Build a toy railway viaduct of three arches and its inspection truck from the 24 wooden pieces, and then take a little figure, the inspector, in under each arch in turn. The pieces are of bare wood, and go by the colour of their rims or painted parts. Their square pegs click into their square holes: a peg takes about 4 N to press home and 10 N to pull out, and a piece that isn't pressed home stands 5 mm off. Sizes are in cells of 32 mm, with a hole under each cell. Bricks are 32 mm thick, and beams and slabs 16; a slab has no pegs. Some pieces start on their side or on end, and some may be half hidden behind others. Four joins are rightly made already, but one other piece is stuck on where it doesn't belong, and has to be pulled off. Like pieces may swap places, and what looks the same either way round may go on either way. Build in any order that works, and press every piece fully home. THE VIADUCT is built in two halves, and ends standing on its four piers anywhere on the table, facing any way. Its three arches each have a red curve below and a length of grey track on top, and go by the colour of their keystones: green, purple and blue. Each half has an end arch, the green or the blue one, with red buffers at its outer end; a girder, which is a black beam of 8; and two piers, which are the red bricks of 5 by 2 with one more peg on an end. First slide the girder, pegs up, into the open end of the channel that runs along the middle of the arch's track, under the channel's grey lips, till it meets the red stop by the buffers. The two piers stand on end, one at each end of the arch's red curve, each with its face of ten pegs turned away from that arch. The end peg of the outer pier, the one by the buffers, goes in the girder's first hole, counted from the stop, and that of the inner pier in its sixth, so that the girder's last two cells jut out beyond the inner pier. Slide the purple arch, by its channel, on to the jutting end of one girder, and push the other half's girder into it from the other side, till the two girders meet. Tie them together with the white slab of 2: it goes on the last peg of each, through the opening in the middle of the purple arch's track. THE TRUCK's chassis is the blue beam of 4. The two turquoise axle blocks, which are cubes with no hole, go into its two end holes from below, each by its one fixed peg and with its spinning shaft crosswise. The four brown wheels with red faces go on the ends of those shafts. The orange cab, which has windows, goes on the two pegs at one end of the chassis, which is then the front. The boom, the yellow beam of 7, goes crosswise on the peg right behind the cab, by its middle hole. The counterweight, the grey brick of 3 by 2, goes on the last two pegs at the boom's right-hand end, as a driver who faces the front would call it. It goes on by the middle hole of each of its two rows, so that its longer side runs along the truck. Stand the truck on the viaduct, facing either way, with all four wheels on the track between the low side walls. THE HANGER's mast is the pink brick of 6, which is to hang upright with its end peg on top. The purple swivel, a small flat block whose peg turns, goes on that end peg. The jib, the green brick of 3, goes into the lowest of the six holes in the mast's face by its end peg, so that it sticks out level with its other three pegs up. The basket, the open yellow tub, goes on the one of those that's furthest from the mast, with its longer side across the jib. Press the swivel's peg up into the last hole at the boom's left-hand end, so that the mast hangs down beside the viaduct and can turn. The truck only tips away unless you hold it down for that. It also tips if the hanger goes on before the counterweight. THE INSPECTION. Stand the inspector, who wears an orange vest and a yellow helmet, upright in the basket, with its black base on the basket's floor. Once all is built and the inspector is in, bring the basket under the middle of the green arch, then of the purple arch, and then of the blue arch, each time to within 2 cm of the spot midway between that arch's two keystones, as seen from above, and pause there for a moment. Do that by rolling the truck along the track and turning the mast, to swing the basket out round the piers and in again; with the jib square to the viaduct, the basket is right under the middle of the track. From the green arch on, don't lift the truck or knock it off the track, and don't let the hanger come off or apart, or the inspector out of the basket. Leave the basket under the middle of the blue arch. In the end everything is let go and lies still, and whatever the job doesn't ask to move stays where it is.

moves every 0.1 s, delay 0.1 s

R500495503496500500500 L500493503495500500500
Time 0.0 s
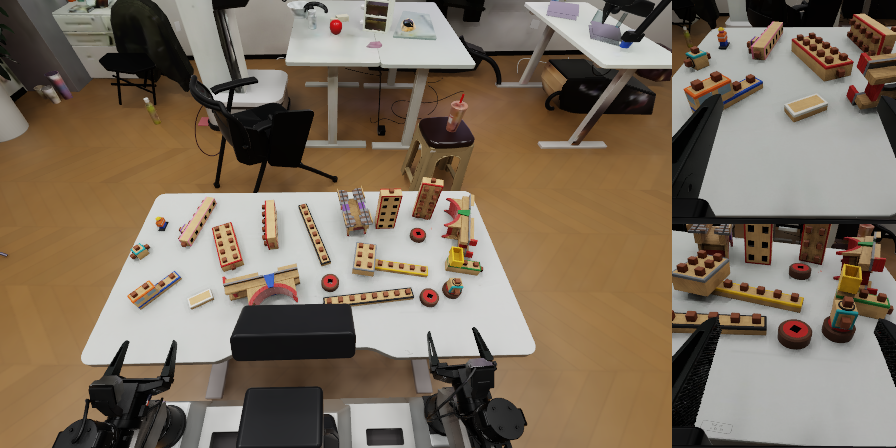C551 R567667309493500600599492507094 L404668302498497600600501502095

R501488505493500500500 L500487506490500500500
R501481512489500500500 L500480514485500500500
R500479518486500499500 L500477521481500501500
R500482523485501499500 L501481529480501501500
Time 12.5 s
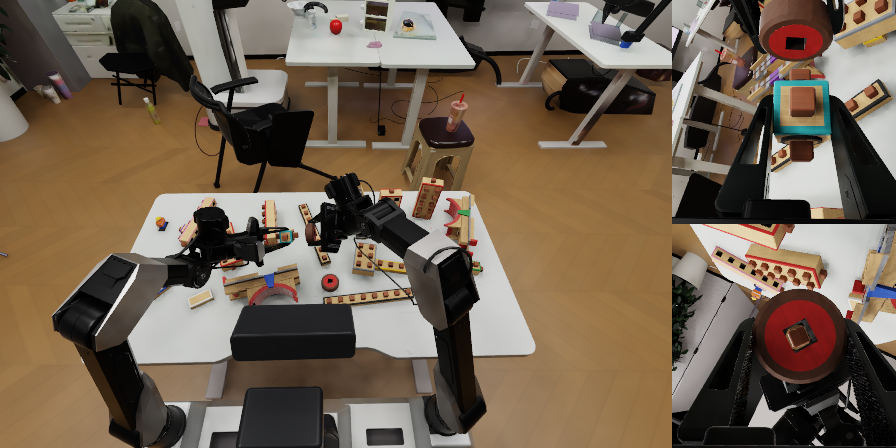C551 R486656367437571531503542409052 L473657365590522538508577436031

L503497498
L501497499
L501498499
L501498499
L501498499
L501498499
L501498499
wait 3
R498500499
R496501499
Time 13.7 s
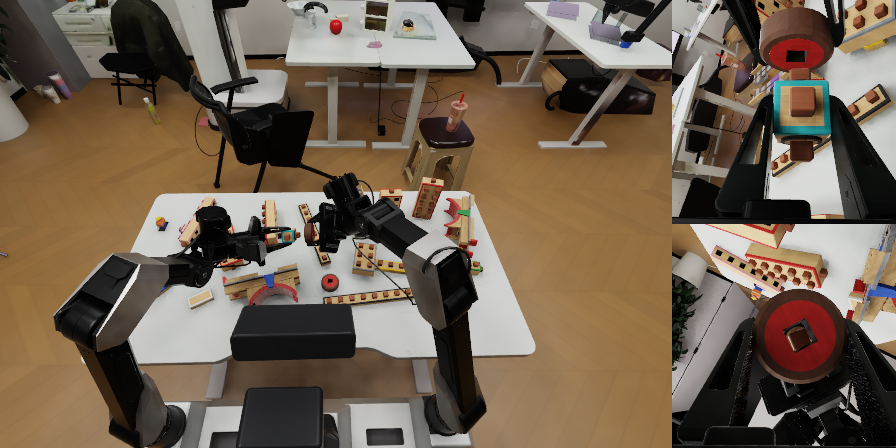C551 R485656367437571531503542409052 L474656365590522537507577437031

R494501498
R493501498500500499490
R495500499
R495500499
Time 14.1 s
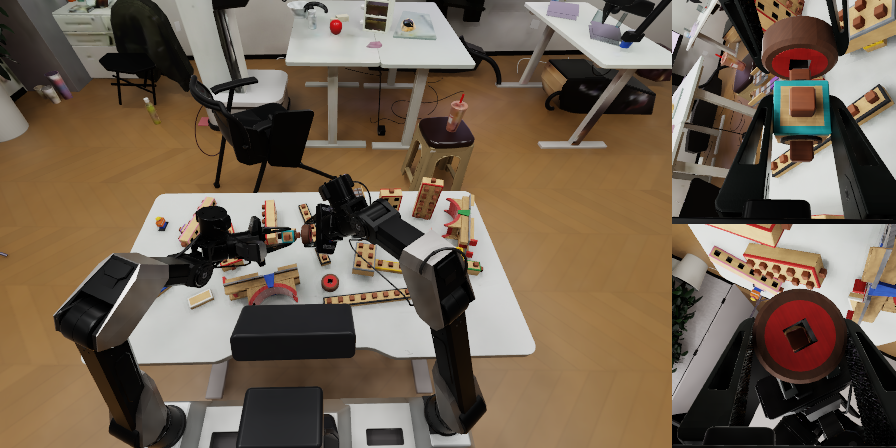C551 R483657366437572531503542409052 L474656365590522537507577437031

R495501500
R495501500
R495501500
R497500500
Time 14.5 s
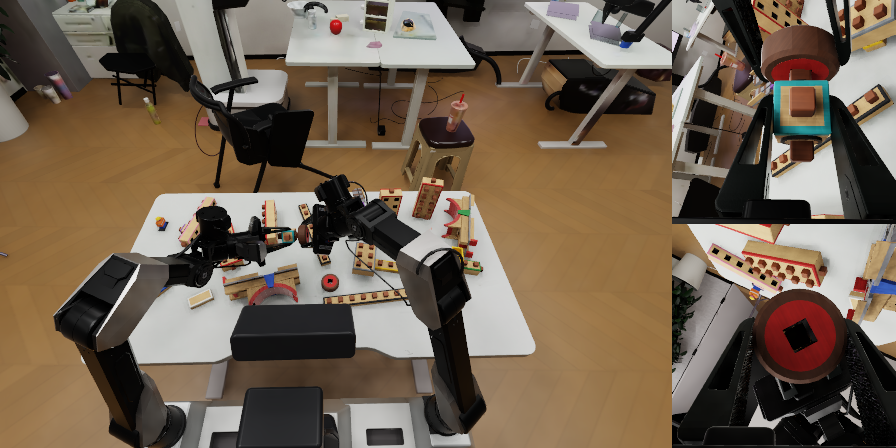C551 R481657366437572531503542409052 L474656365590522537507577437031

hold
hold
hold
R496499499501499500490 L502498498500501499490
R491499497501498501490 L504495495501503499490
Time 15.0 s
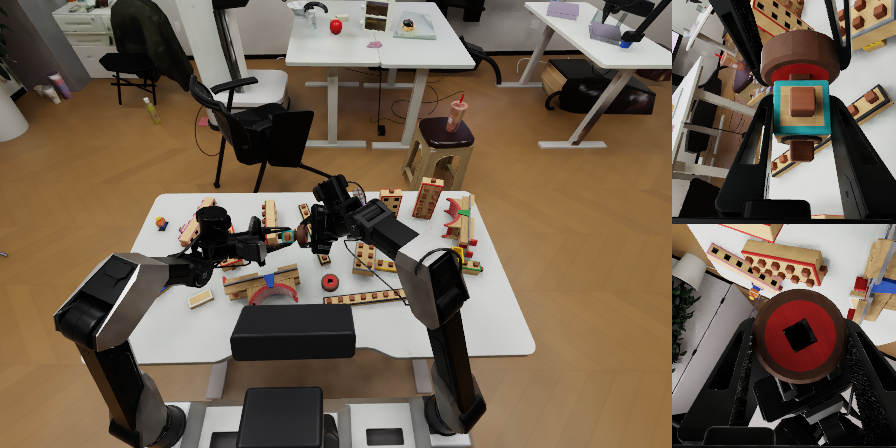C551 R480657366438572531503542409052 L474656365590522537507577437031

R488497496502497502490 L506495494501503499490
R485496496502496503490 L508494492501504498490
R483496495503495504490 L510494491501505498490
R481495494503495504490 L511493489502506497490
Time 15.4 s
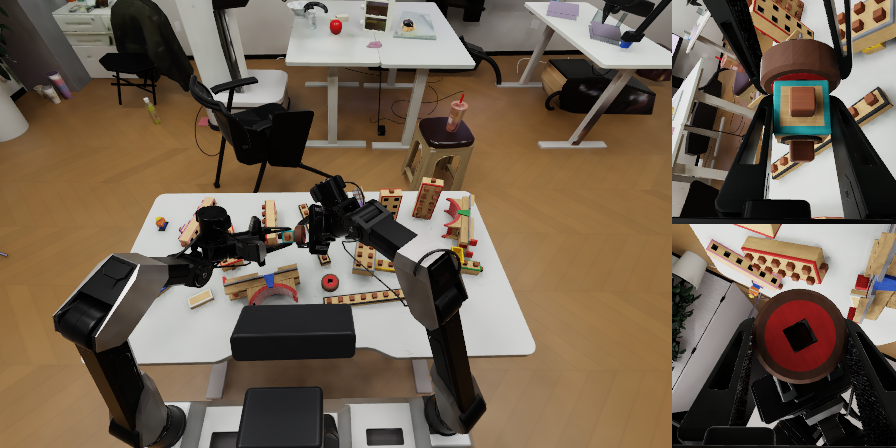C551 R479657366437571531504543410052 L474656365591522536507577437031

R486497495502496502490 L508496492501505498490
R491498497501497501490 L506498494500503499490
R494499498501498501490 L505499495
R496500499501499501490 L504501497499501500490
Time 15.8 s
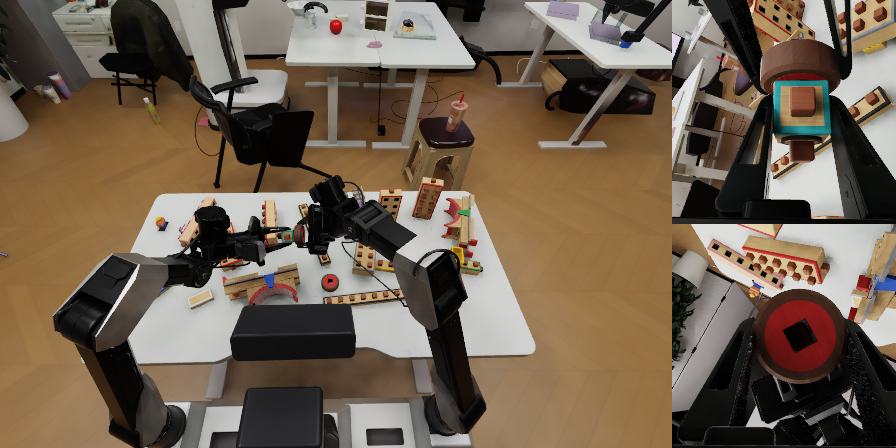C551 R479657366437571532504544410052 L474656365591521536507577437031

R499501500501499500490 L502502498
R501500501501500499490 L500503500499500501490
R504501501500501499490 L498503501499499501490
R503501501 L498502501
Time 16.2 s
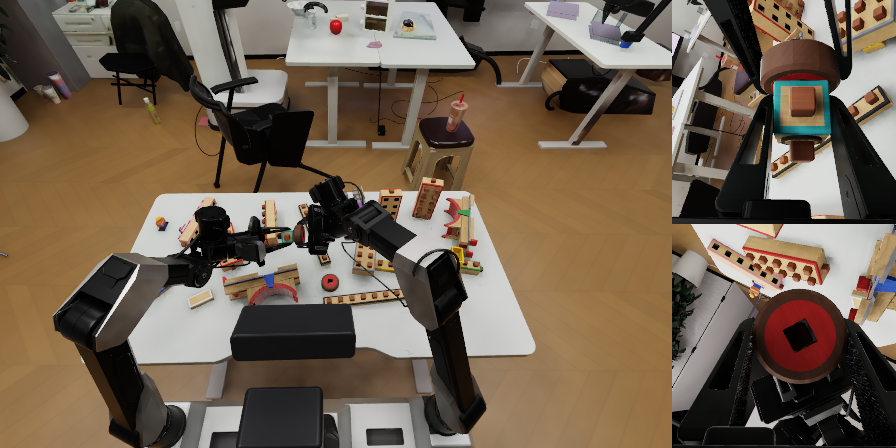C551 R479657366437571532504544410052 L474656365591522537507577437031

R503501501 L499502501
R502501500
R502501500
R502501500
R502501500
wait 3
R501501501500500499521
R501501501500500499521
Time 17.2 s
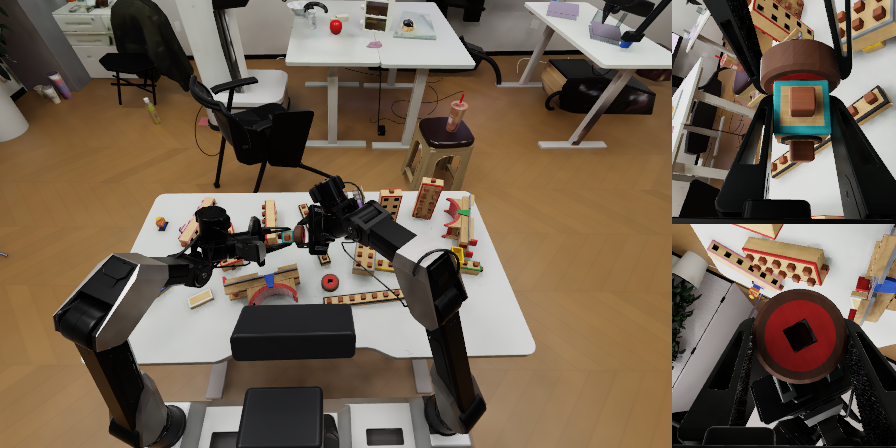C551 R479657366438571532504544410053 L474656365591522537507577437031

R501500500500500500517
R498499500
R498499500
hold
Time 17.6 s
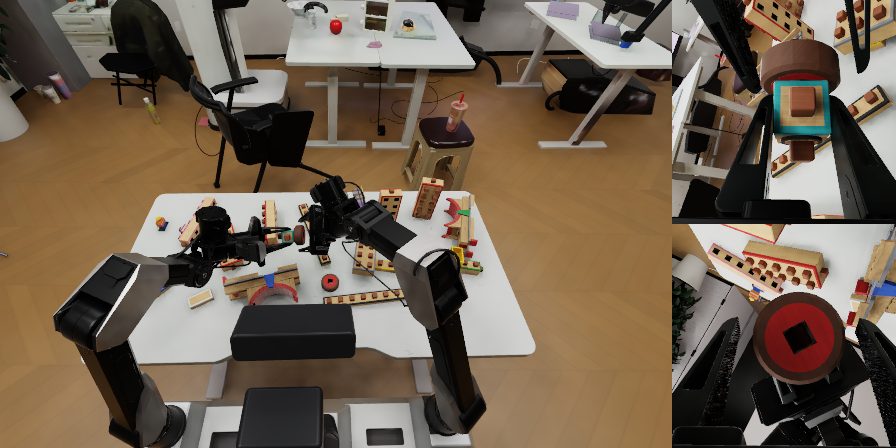C551 R480657366438572532504544410071 L474656365590522537507577437031

hold
R504495497 L499492497496500497490
R508489495 L498485494492500495490
R514482492 L497475490489500492490
R518477491501500501500 L497467489488500490490
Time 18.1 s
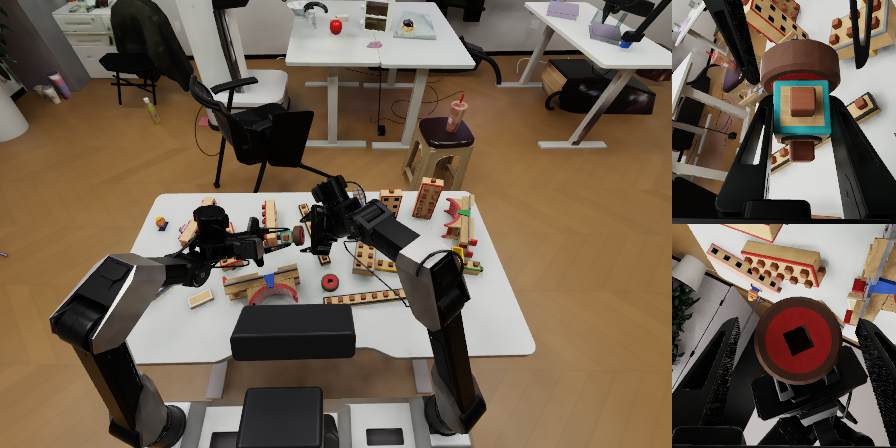C551 R481656365439572532504543410071 L474654363591521535511570429031

R520476496508498502483 L498467489487500490490
R519479501514496502482 L499469491486501490490
R518486503515497501490 L501472494486501490490
R516489504514497501500 L503474498486500490490
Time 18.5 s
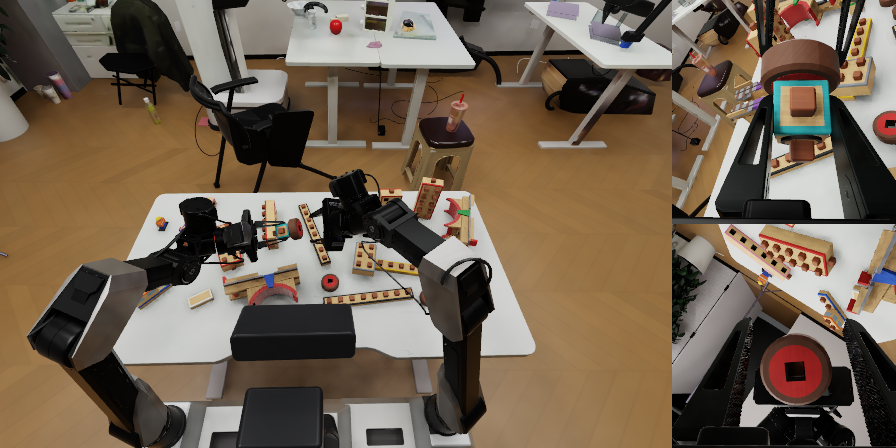C551 R489646365435564540507558419054 L473641359594513531522548415031

R515490504515496501500 L506477501486500490490
R515490505515496501500 L508479502487501490490
R515490505515496501500 L509480504487501490490
R515490505515496501500 L510482506486501490490
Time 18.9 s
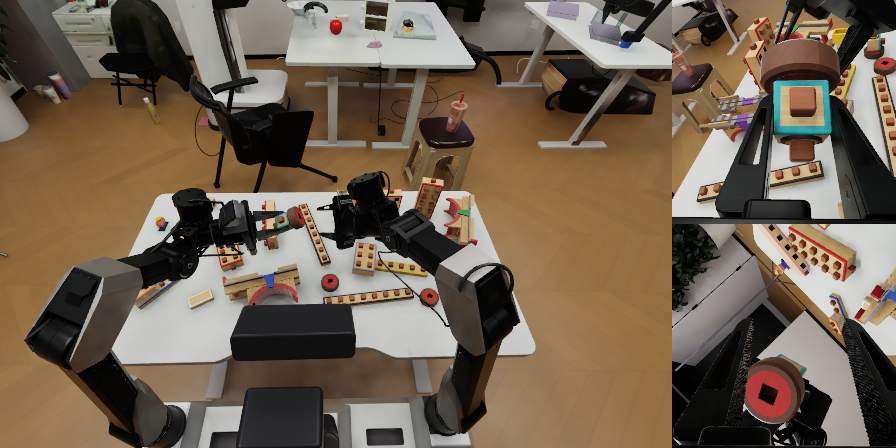C551 R493642367431555548510572432054 L475633360595506530527527408031

R515490505515497501500 L512483506486501490490
R515489505515497501500 L512483506487501490490
R515489505515496501500 L512484506487501491490
R515490506515496501500 L512484507486501491490
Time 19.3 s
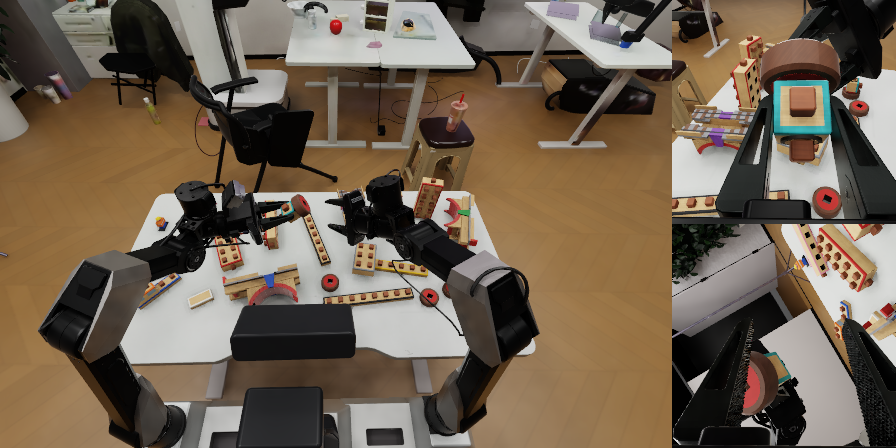C551 R498637369427541554512586451054 L479627363596498529529501404031

R515491506515497501500 L511484507486501490490
R515490506515497501500 L511485508486501490490
R515490505516496501500 L511488508486501490490
R515489506516496501500 L511488508486500491490
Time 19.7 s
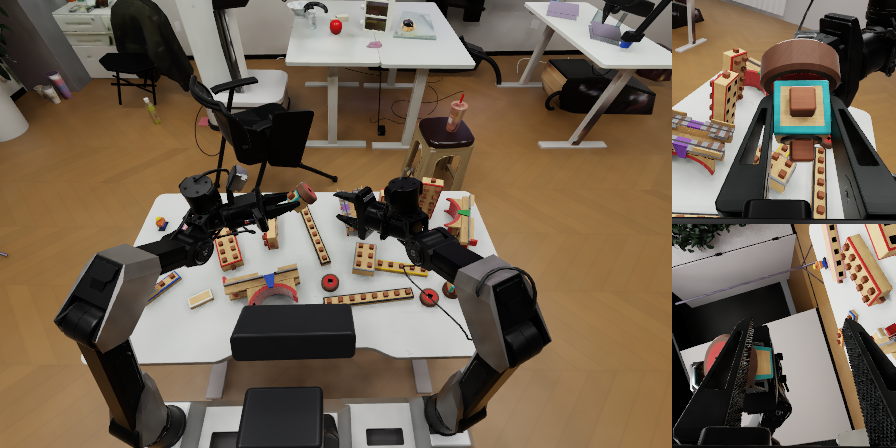C551 R503633372422527557512595472054 L482622366595491530527475407031

R515490506515497501500 L511489508486500491490
R515490506515497501500 L511488508487501490490
R515490505515496501500 L512489510487501490490
R515491506515496501500 L512491512486500491490
